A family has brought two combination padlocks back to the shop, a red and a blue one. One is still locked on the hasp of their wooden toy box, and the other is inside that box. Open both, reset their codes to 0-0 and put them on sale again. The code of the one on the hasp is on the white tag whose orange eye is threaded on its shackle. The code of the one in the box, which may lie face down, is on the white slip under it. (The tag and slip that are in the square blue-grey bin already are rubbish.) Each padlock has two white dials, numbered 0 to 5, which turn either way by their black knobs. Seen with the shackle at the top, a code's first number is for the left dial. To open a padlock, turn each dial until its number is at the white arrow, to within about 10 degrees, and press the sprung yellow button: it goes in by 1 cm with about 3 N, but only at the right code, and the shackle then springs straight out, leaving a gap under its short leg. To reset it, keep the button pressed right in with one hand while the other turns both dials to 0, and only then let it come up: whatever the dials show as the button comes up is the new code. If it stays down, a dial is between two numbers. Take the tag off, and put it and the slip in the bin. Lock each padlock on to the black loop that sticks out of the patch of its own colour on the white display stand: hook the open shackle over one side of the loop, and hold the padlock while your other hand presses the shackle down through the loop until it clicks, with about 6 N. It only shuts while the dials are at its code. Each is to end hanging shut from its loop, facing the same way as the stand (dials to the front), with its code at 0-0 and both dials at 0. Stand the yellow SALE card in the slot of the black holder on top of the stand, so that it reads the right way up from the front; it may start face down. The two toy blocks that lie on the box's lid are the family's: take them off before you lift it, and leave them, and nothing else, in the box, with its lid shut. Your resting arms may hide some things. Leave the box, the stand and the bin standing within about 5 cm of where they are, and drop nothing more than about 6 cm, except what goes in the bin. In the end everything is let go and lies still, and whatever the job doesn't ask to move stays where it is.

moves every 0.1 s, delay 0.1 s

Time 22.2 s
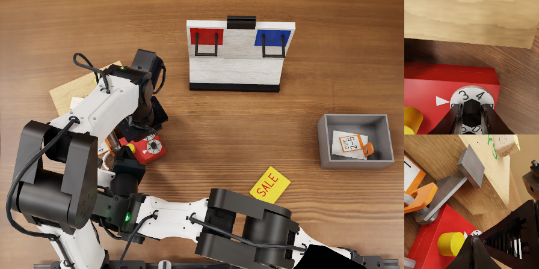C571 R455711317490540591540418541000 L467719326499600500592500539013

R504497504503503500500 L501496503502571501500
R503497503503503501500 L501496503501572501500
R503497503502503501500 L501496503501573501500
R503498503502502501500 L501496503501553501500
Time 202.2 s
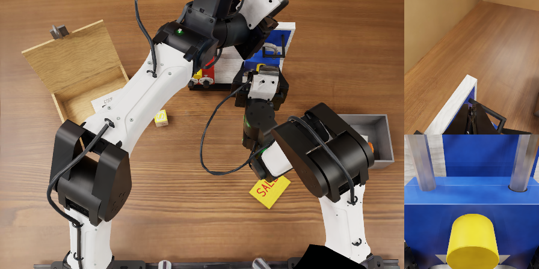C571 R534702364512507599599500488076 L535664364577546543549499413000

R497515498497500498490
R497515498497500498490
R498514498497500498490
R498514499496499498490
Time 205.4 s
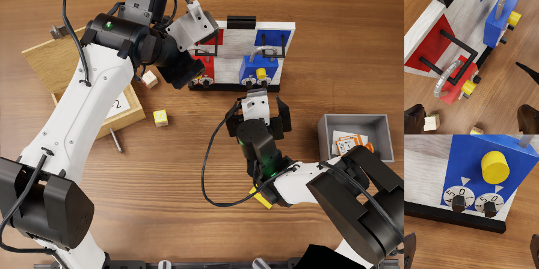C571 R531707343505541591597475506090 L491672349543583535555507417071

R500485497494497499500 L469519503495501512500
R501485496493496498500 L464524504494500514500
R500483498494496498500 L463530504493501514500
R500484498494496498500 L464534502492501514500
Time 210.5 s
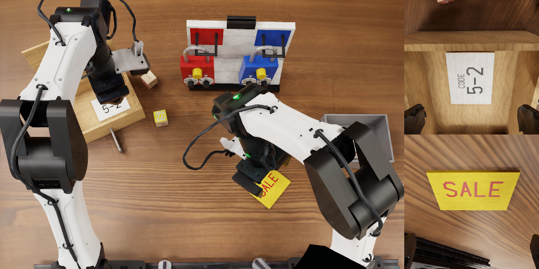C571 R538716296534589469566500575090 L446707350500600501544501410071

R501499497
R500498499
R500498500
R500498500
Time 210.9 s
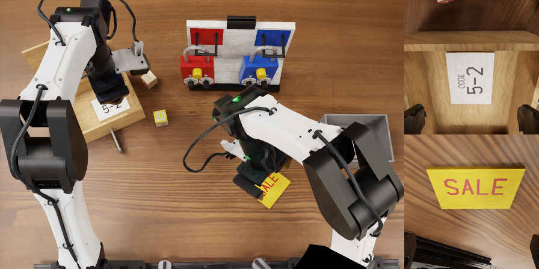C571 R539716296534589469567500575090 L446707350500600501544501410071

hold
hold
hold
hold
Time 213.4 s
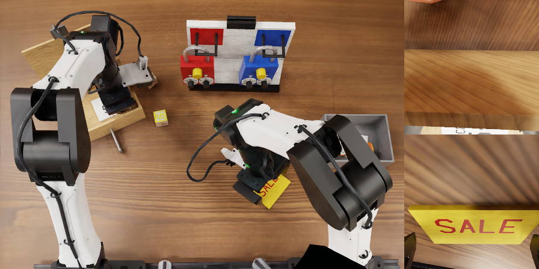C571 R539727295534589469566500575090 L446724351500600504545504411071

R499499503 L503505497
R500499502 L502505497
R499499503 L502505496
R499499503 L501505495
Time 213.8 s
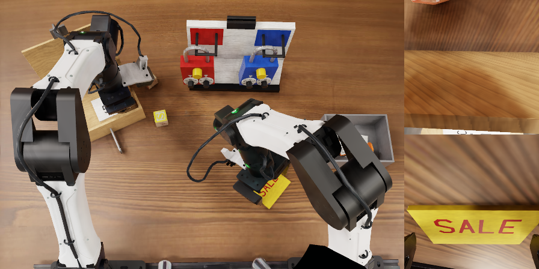C571 R539727295535589470566500575090 L446725351500600505545504411071

R499499502 L501504495
L501502497
hold
hold
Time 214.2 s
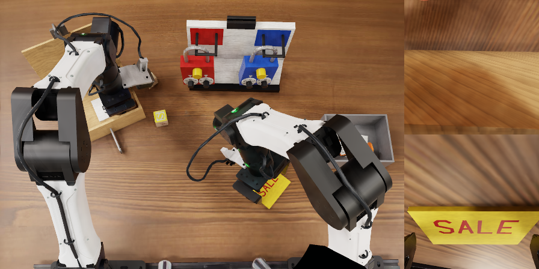C571 R539727295534589470566500575090 L446725350500600504545503411071

hold
R500501500
R500503501
R501504501
R502505500
R501504499
R502502498
R502502498
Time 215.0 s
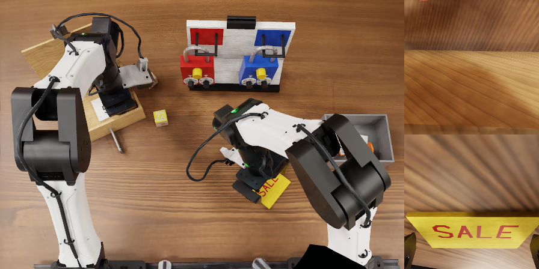C571 R539728296534589470566500575090 L446725350500600504545503411071

R502502498
R502501498
R502501498
R502501498
R501501498
R501501498
R501501498
R501501498
R501500498
R501500498
R501500498500500500489 L500500500500500500487
R501500499500500500489 L500500500500500500487
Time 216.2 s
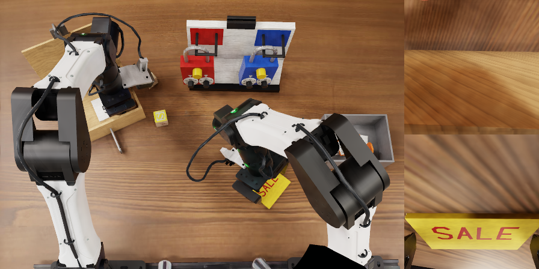C571 R539728296535589470566500576085 L446725350500600504545503411065

R501500499500500500494 L500500500500500500493
hold
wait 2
R498489503502500502506 L500486504502500500500
R495478507504500503500 L500471509505500500500
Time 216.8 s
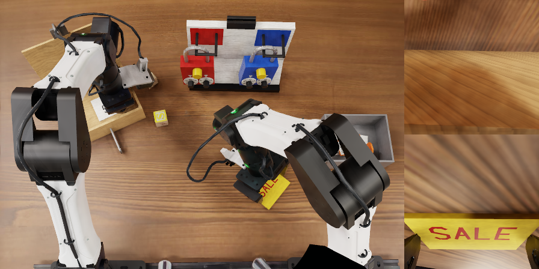C571 R539728295535589470566500576083 L446725350500600503545503411059

R493468510506501504500 L500458511506500500500
R492461512507501504500 L500445514508500500500
R488460520513502506500 L500436517510500500500
R486461526518503507500 L500433518511500500500
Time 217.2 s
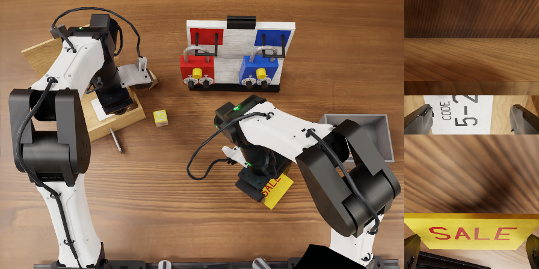C571 R539720296534590472565499576083 L446718348500600498545499411059

R486461530523505507500 L500436516511500500500
R486461532525507507500 L500441514510500500500
R486461533527508507500 L500451512510500500500
R485460534527508508500 L501459513510500500500
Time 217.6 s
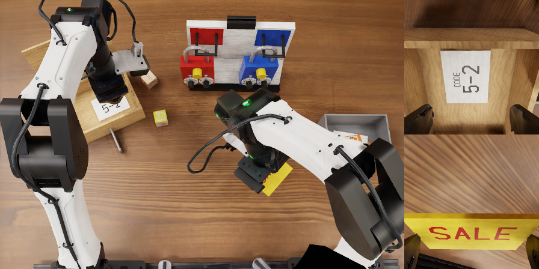C571 R537711303528596489569488571083 L446705349500600500545500411059

R484459534527508508500 L501474508506500500500
R484459534527509509500 L501486505504500500500
R484458533527509509500 L501489505504500500500
R485457532527510510500 L501489505504500500500
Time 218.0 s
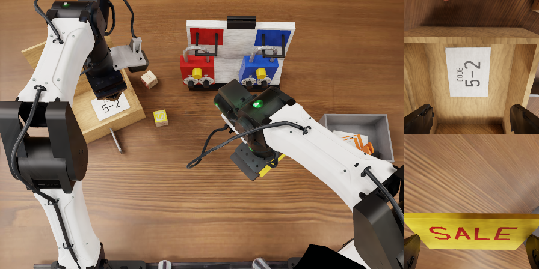C571 R534703311521597511575477562083 L446703349500600500546500411059

R485456532527511511500 L500489504504501500500
R486455531526511511500 L500489505504501500500
R487456529525511511500 L501489504504501500500
R488457528525511511500 L501489504503500500500
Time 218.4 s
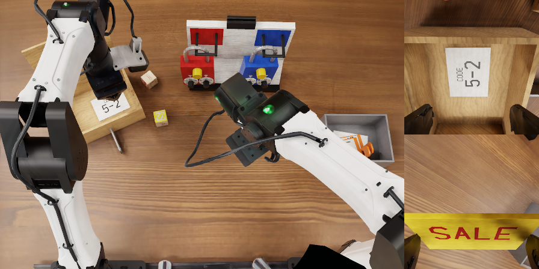C571 R530693321514593535583470547083 L446703349500600500546500411059

R489458527525511512500 L501489504503500500500
R491459525524512512500 L501489505504500500500
R492460523523512512500 L501490504504501500500
R493462522522512512500 L501492503
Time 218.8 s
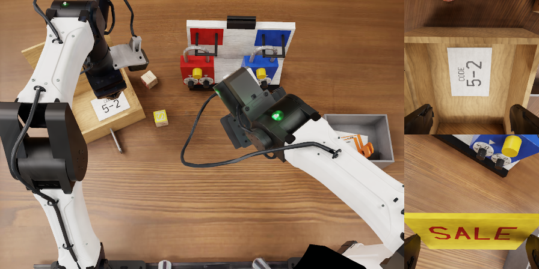C571 R527684329508585553590471534083 L446702350500600502546502411059

R494463521521512512500 L500496502
R495464520520512512500
R495464520520512513500
R495463519520512514500
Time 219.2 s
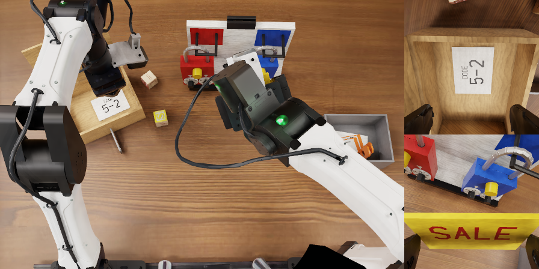C571 R523674338504570571596478517083 L446700350500600504546503411059

R495465518519511514500
R495467518519511515500
R495470519518511514500
R495472519516511514500
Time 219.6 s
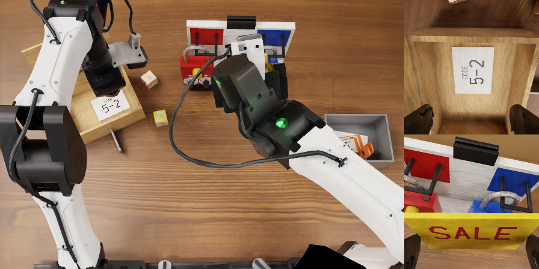C571 R521667345502557582599489506083 L446700350500600504545503411059

R496475520512509511500
R497482520508507508500
R498483521506505506500
R497477519507504506500
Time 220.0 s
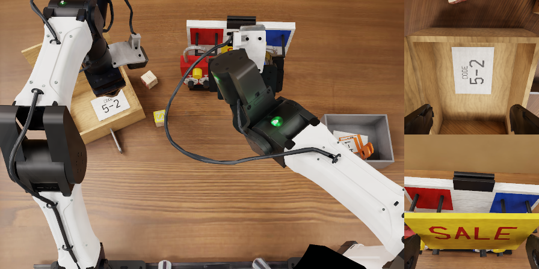C571 R519665349502550586600495500083 L446700350500600504545503411059

R499474519507503506500
R499477518506503505500
R500481517504502504500
R499482514504501503500
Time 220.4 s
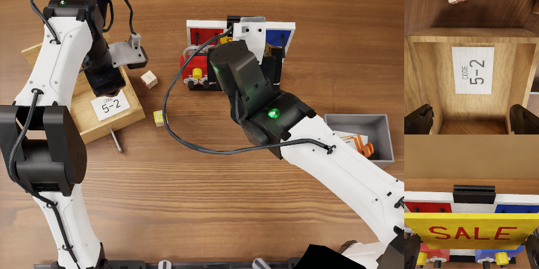C571 R519663353504548588600498497083 L446700350500600504545504411059

R499484510503501503500
R497487507503500503500
R498489505502500503500
R498489505502500503500
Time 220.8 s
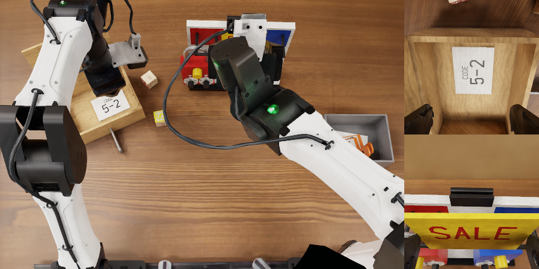C571 R520663354504548588600497497083 L446700350500600504545504411059

R498489505502500502500
R498489505502500502500
R498489505502500503500
R498489505502500503500
R498489505502500503500
R498489505502500502500
R498490504
R498494502
R499498501
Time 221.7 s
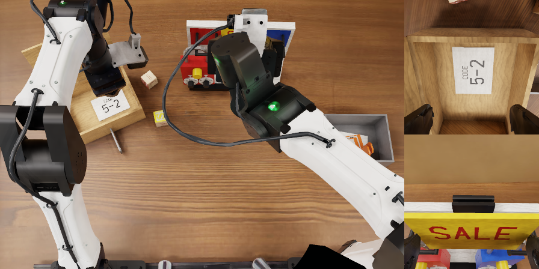C571 R519661356503546589600499497083 L446700350500600504545504411059

hold
hold
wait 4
R501498506 L501515496497499500517
R501496513 L501530493494499500517
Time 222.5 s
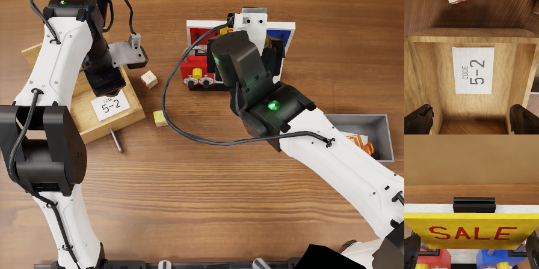C571 R519660356503546589600499497083 L446700351500600505545505411067

R502494523501500500500 L501541490493499500508
R503494529 L502546489492499500500
R502494531501499499500 L502546489492499499500
R501492531 L502544489493499499500
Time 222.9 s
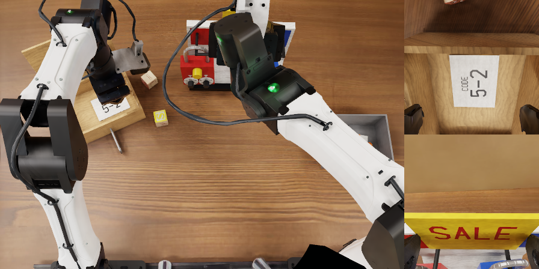C571 R521658367505545589600500495083 L446712351499600503545503411075

R499494523502498499500 L503544489494499499500
R499496516 L503544488493499499500
R498499507 L503539488493499499500
R498498504 L503535488494499499500
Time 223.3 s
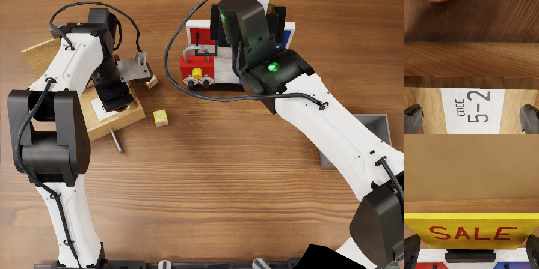C571 R521657372504545589600500495083 L446722351499600501545501411075

R499507501500499500500 L503528488495499499500
R500515500499499499500 L502525488495499499500
R501518499 L501522487494499499500
R502525497496499498500 L501514491495499499500
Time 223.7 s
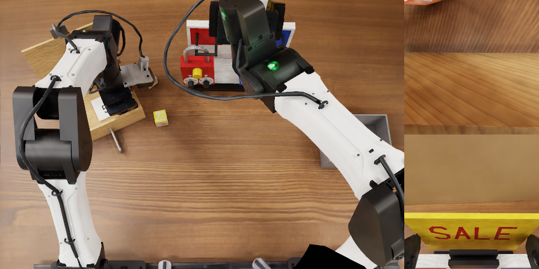C571 R520656372503543590600501496083 L447725351499600502545502410075

R502528497496499497500 L501508495497499499500
R502528497497500498500 L501505497498499499500
R502525497497500497500 L501504498
R502524496497500497500 L501504498
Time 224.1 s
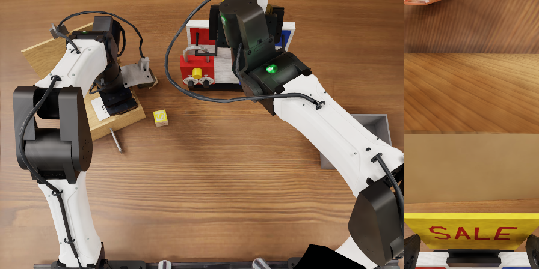C571 R520660372503543590600501496083 L447725351499600502545502410075

R502523496497500498500 L501504498
R502519497497500498500 L501504498
R501513498498500498500 L501504498
R501508499 L501504499
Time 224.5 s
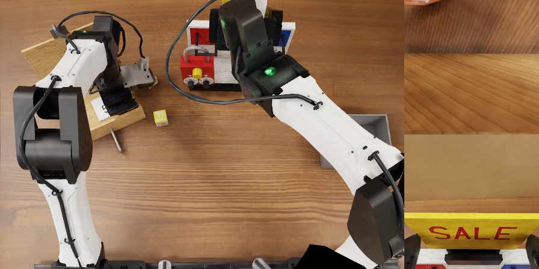C571 R520661372503543590600501496083 L447725351499600502545502410075

R501508499499500499500 L501504500
R501508499 L501504499
R501508499 L501504498
R501508499 L501503498
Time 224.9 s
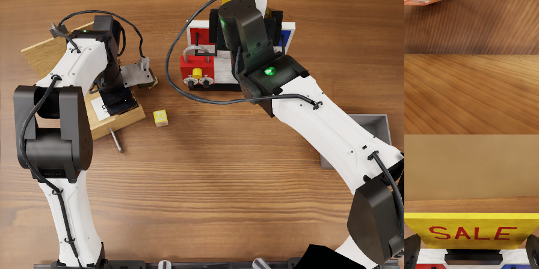C571 R520661372503543590600501496083 L447725351500600502545502411075

R501508499 L500503498
R501508498 L501503498
R501509498 L501503498
R501508498 L500503498
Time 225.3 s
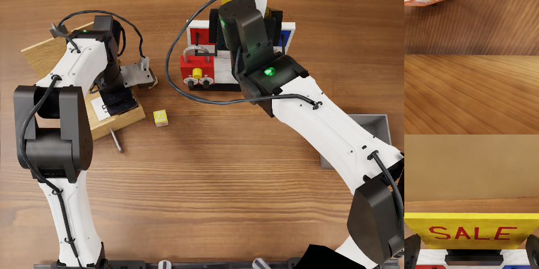C571 R520662372503544590600501496083 L447725351500600502545501411075

R501504499 L500503498
L500503498
L500503498
L500503498
